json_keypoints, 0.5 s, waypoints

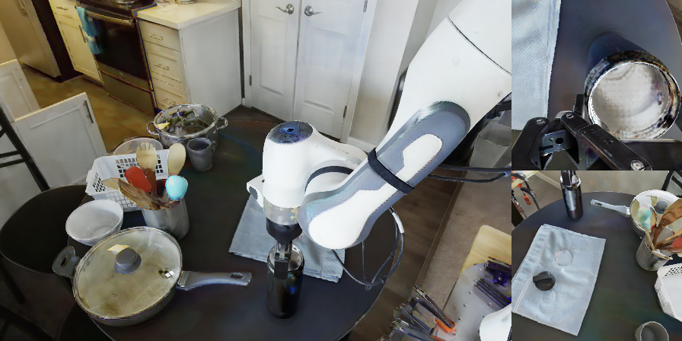R 453 176 196, -2 -1 -100, -55 84 0, 81. Camera 212 541 832, 50 -57 -65, -76 -65 -1
{"arm": {"points": [455.0, 177.1, 316.0, 480.9, 133.4, 196.1, 425.4, 217.9, 196.0]}}

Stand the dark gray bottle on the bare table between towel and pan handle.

{"arm": {"points": [449.3, 177.2, 314.9, 479.6, 132.5, 194.9, 419.2, 222.3, 195.0]}}
